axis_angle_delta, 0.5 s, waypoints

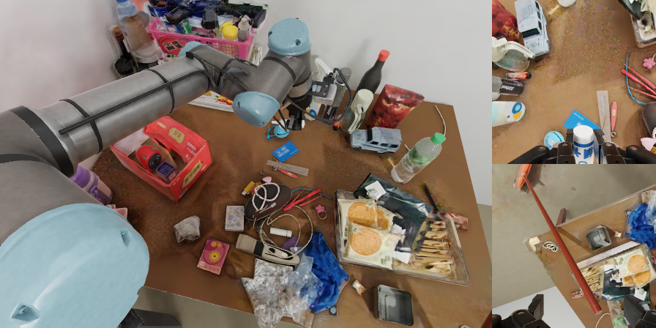R 372 -372 434, 47 -1 -88, 3 100 1, 87. L 718 166 226, 27 -10 -96, -94 -25 -24, 25. Camera 231 5 809, 42 30 -86, 58 -81 0

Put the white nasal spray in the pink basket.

right gripper: 8.8
left position: 2.5 14.8 5.8; rotation: 0.43 -0.16 -0.89 29.8; gripper: 0.0
